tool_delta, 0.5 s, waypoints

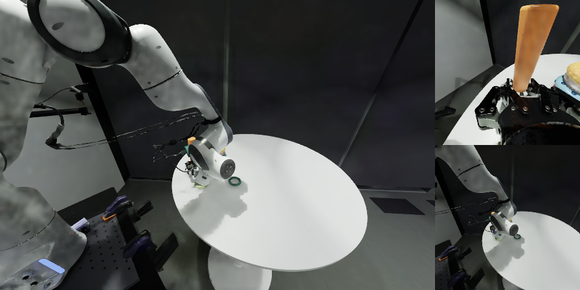R -136 459 652, -48 43 76, 85 0 53, 59. Camera 513, -1 49 87, 100 2 0

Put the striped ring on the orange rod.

R491502504499501500516
